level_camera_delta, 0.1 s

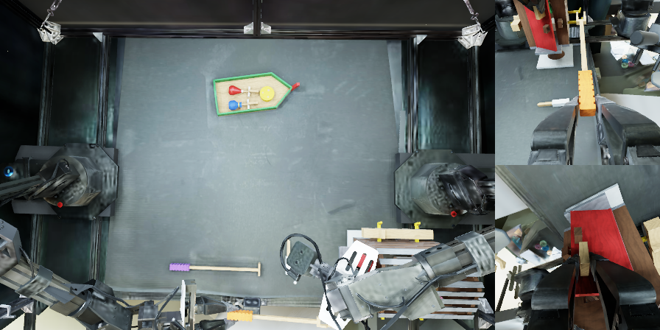R 192 653 -184, 24 96 -13, 47 0 88, 9. L -45 679 -267, 96 26 -4, -4 0 -100, 16. Camera 870, -2 100 7, 100 2 0

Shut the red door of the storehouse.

R508498492500477498496 L500500500500500500484
